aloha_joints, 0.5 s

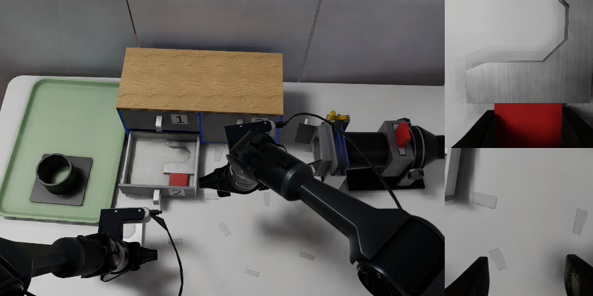R joints 43 110 -84 -8 59 36, 312 -30 134, 16 7 -98, 21 -98 -3, 49. L joints -34 96 -21 40 13 -78, 190 208 13, 21 2 -98, 7 -100 0, 40. Camera -17 -7 956, 44 1 -90, 3 -100 0
[-0.600, 1.682, -0.367, 0.697, 0.227, -1.359, 0.40, 0.755, 1.928, -1.468, -0.142, 1.021, 0.633, 0.49]

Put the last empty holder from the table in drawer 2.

[-0.600, 1.682, -0.367, 0.697, 0.227, -1.361, 0.00, 0.549, 1.363, -0.869, -0.102, 0.823, 0.178, 0.49]
